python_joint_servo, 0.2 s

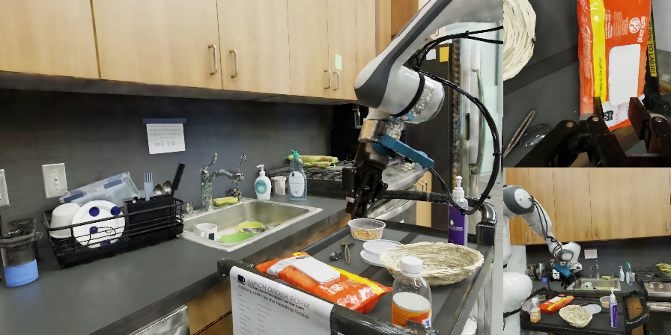R joints 15 -9 -7 -144 33 134 -17, 445 143 177, -1 41 -91, -4 91 41, 31. Camera -110 636 377, 92 -39 -12, -39 -92 -6
arm.servo_j([0.265, -0.162, -0.115, -2.507, 0.569, 2.346, -0.293])
arm.gripper.move(0.031)

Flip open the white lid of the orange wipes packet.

arm.servo_j([0.332, 0.042, -0.081, -2.406, 0.788, 2.392, -0.463])
arm.gripper.move(0.030)
